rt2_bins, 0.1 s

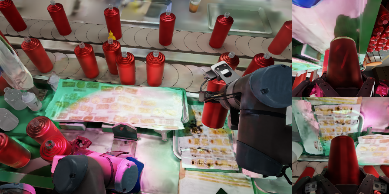R 529 -190 250, 50 2 -87, -5 100 0, 81. L 315 325 123, 23 85 -47, -96 26 1, 81. Camera 149 2 770, 56 8 -82, 13 -99 0

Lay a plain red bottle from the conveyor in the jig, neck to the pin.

0 128 128 128 128 128 128 134 128 128 128 128 128 128 136
